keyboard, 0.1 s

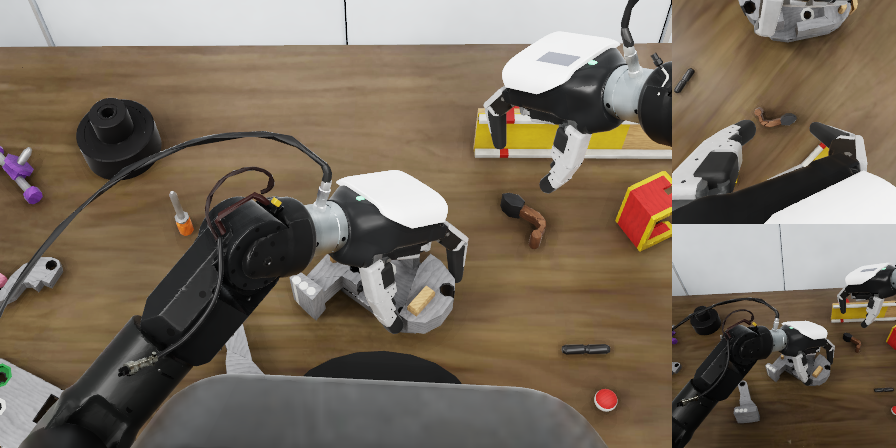R 147 745 530, -22 96 -17, -62 0 78, 54, tips -5 103 186, -5 176 181, -14 122 115, -33 124 111, -52 127 109. L 43 805 409, 31 87 -38, 77 1 64, 69, tips 9 95 185, 8 183 179, 17 123 114, 36 124 110, 55 127 108. Camera 864, -5 85 52, 100 6 0

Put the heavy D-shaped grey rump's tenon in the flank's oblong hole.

R> z7 L> a2 f1 w3 x19
